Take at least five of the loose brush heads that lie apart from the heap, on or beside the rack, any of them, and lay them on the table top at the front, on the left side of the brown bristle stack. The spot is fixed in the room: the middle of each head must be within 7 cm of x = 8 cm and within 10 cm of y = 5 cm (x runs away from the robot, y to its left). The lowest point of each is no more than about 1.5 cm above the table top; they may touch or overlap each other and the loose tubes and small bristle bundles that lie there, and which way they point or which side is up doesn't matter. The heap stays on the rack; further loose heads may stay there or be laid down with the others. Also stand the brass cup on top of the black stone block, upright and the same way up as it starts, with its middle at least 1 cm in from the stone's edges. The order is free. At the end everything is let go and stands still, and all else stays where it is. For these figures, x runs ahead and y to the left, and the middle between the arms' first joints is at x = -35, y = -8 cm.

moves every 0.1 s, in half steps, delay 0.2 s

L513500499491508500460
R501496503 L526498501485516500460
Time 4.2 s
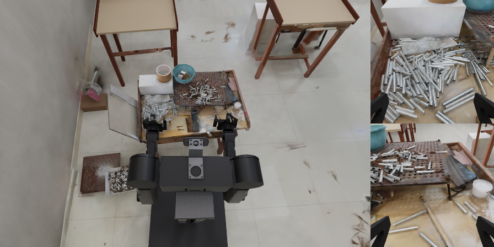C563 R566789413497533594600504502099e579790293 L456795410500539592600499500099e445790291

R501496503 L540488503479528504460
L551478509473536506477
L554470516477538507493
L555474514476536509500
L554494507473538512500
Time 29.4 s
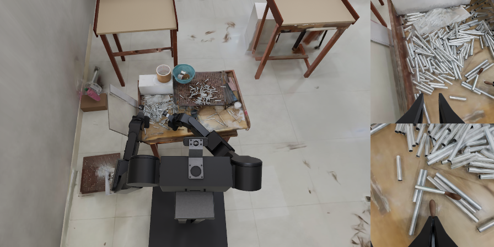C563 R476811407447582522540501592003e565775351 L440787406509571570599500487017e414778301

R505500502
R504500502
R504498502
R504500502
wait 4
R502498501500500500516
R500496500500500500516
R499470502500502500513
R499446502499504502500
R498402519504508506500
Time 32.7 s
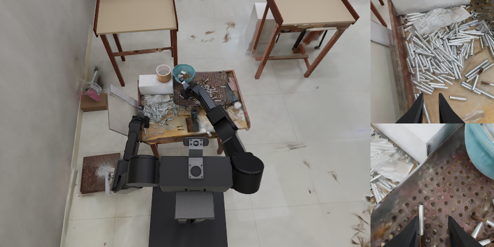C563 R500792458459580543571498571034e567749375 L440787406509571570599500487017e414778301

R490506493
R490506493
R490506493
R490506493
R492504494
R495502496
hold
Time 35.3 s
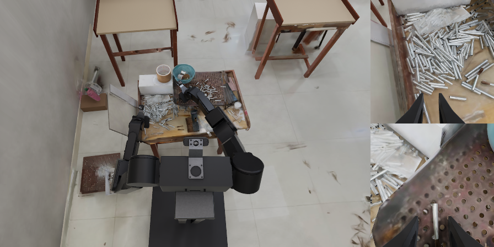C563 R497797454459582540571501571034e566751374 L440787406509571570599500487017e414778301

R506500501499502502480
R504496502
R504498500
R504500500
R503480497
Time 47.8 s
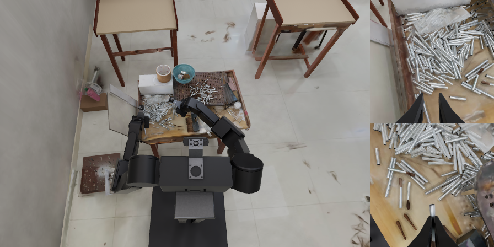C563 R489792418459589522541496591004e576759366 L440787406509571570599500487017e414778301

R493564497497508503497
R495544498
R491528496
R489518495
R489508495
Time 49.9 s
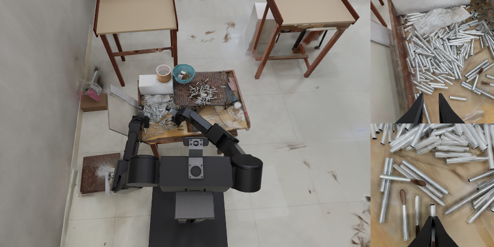C563 R484811415458588522547501588003e570766361 L440787406509571570599500487017e414778301

R500498500500502500515
R500496500500502500515
R500470500499504502513
R501442503501506503500
R508396517505512509500
R521370531506518511500
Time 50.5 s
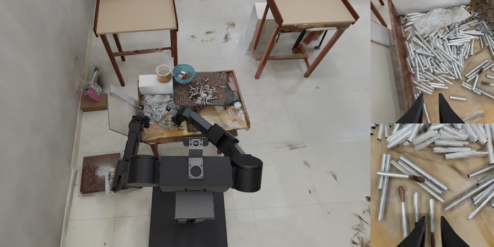C563 R485810414460589521548501587017e570766361 L440787406509571570599500487017e414778301

R546378558510520513516
R571394582511522509516
R605438599509526504510
R608464601508526506500
R611484600506526505500e558464517
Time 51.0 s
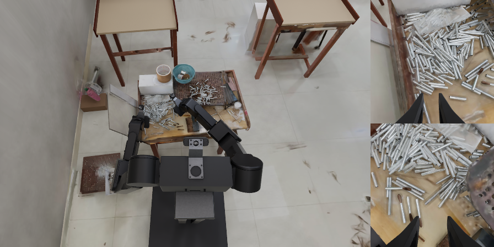C563 R492787424458585531561501579032e574763363 L440787406509571570599500487017e414778301

R616494602503526503500e554462517
R621496607504528502500
R617494605503530503500
R616496602503528503500
R618494603505528504500
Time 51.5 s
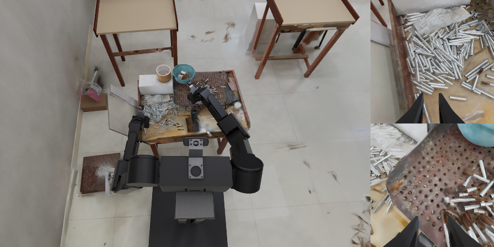C563 R514784447461581544575501566033e584755367 L440787406509571570599500487017e414778301

R624494604504528502500
R624496599504528502500
R626498600504530502500
R630502597504530502500
R607528565500526500500
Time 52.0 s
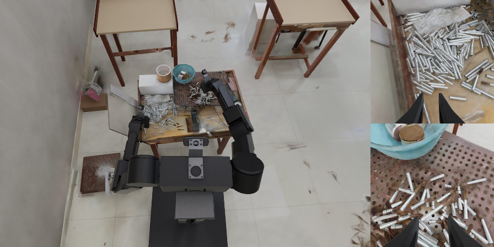C563 R536783470467576556586500551033e587746373 L440787406509571570599500487017e414778301

R583550530497520501500
R536558498496510500500
R515554485494506499500
R501530487
R500518491
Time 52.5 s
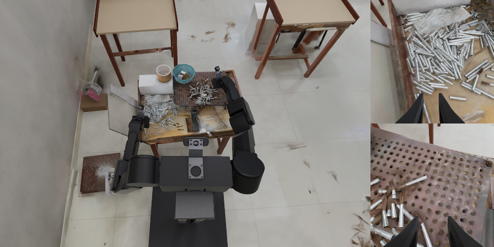C563 R555790481475575561593500537033e586737378 L440787406509571570599500487017e414778301

hold
R501498503
R503494503
R501494503
R500492504
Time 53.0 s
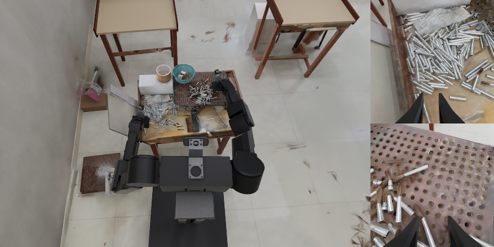C563 R555795479475576561593501537033e586739377 L440787406509571570599500487017e414778301

R503494503
R501492503
R500492504
R500492504
R501492503
R500492504
R500492504
R501492503
R500492504
R500492504
R501492503
R501492503
R500492504
R503494503
R501492503
R500492504
R501494503
R501494503
R500492504
R501494503
R501498503
R499502502504500502500
R499510497
R501516492
R501514492498500499500
R502508495
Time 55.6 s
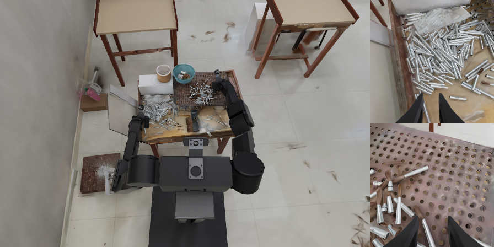C563 R555796479475575562593501537033e586740377 L440787406509571570599500487017e414778301

R500500500
R500500500
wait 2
R499502497500500500494
R499506497498500499494
R500506496498500499492
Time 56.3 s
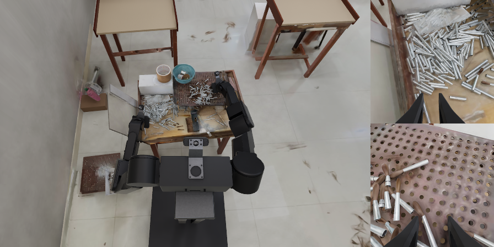C563 R555798478475575561593501536032e586741376 L440787406509571570599500487017e414778301

R501504498
R501502498500500500494
hold
R501504498500500500494
R503506497
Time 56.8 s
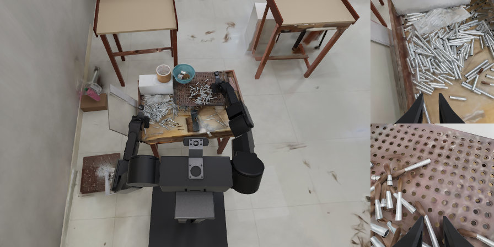C563 R555798478475575561593501537021e586741376 L440787406509571570599500487017e414778301

R503504497498500499494
R503504497
R504504500500502500495
R504504500
R503504497
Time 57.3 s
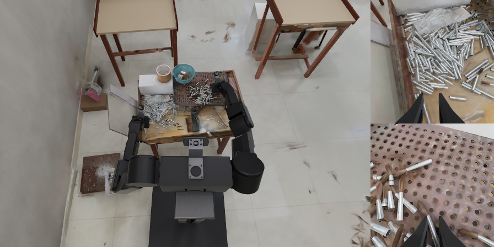C563 R554798478475575561593501537012e586741376 L440787406509571570599500487017e414778301

R503504497
R503506497
R506508496
R504506495
R503506497
R506506496498500499490
R505506498498500499490
R504498502
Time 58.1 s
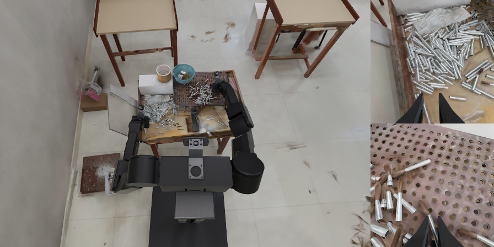C563 R555798478475575561593501537007e586741376 L440787406509571570599500487017e414778301

R505494502
R505494504
R505494504
R505498502
R506500501
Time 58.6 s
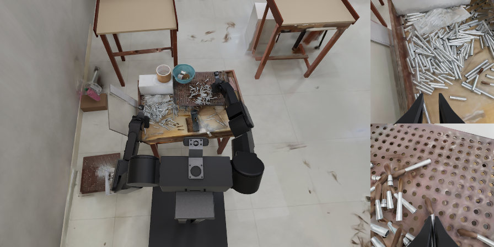C563 R555798478475575561593501537004e586741376 L440787406509571570599500487017e414778301

R505500502
R504500500
R504500500
R504498502
R503494503
R504496502
R504498502
R503496503
R503496503
R504498502
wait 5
R501480498502500501497
R499462497
R467432476505488502497
R437412454505480504497
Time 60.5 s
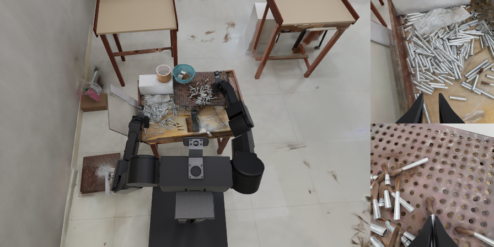C563 R555797477477577560593500536004e587741376 L440787406509571570599500487017e414778301

R419428435508476506497
R414452427511478505497
R407478415506476505497
R407486408505476504497
R412482413505478502497
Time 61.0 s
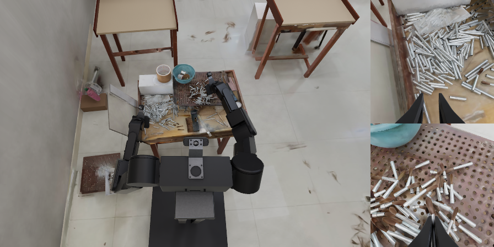C563 R539787463468577555587501549004e592750368 L440787406509571570599500487017e414778301

R408480411505476502497
R405482409505476502497
R407486410504478502497e475542472
R397488406504476502497e467542472
R389486405504476506497
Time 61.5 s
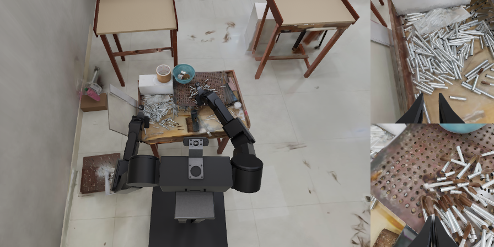C563 R521787443460578549578500563004e591760361 L440787406509571570599500487017e414778301

R400502409505476504497
R412520413503478503497
R427558424501478503497
R436580437501478503497
R467588461498482499497
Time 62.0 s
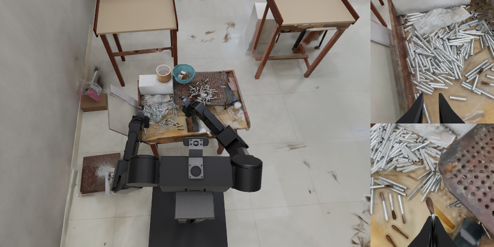C563 R499791422452577541565500576004e583768355 L440787406509571570599500487017e414778301

R488588482496488498497
R503566497
R505552498499498497497
R502534495
R502524496
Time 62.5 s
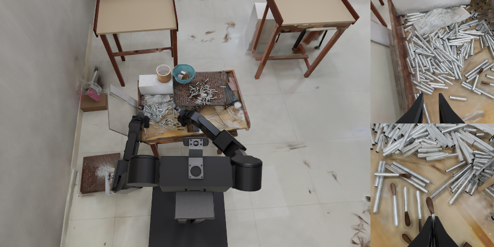C563 R492808416446576536555500583004e581771352 L440787406509571570599500487017e414778301

R499510497
R499504497
R497500497
R497500497
R497500497
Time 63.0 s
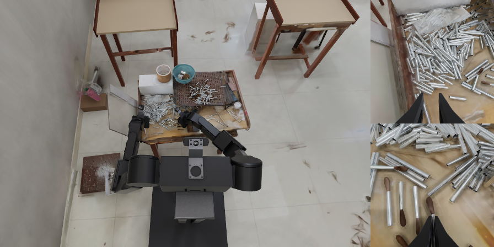C563 R492812416447577535555500584004e581772352 L440787406509571570599500487017e414778301

R497500497
R497498497
R496496498
R498496499
R498496499
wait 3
R499498502500500500515
R499498502500500500515
R500476500499500502513
R498454499
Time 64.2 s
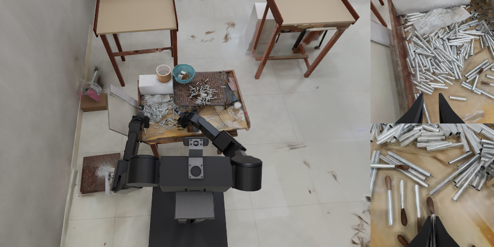C563 R492812415447577535555500584010e581772352 L440787406509571570599500487017e414778301

R495416498
R497392501
R498392505506498505500
R498402510506500505500
R501442507
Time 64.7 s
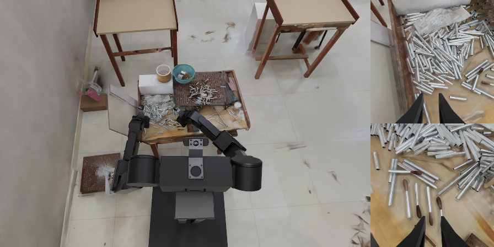C563 R491801412447578532554502584017e581772352 L440787406509571570599500487017e414778301

R500470504
R505488504
R505490504
R505490504
R505490504
R505488504
R502490505
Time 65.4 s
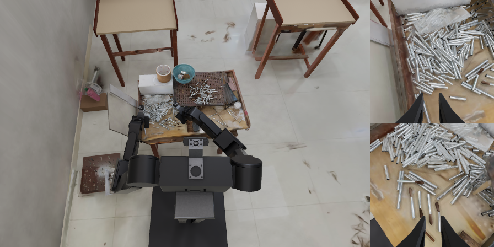C563 R491793413446577534554501584017e581770354 L440787406509571570599500487017e414778301

R500492504
R502494505
R502494505
R502494505
R502494505
R502494505
R500494504
R501498503
hold
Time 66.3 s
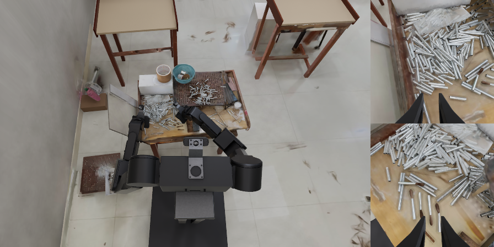C563 R490791413445577534554501584017e581770354 L440787406509571570599500487017e414778301

hold
hold
hold
hold
hold
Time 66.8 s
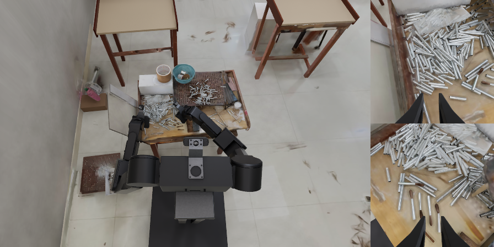C563 R490791413445576534554501584017e581770354 L440787406509571570599500487017e414778301

hold
hold
hold
hold
hold
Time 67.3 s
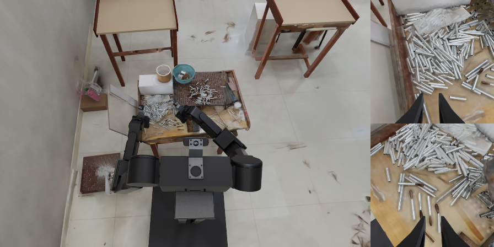C563 R490791413445576534554501584017e581770354 L440787406509571570599500487017e414778301

hold
hold
hold
hold
hold
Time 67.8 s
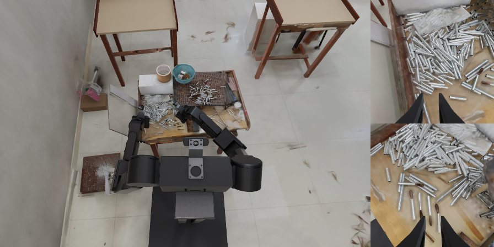C563 R490791413445576534554501584017e581770354 L440787406509571570599500487017e414778301

done
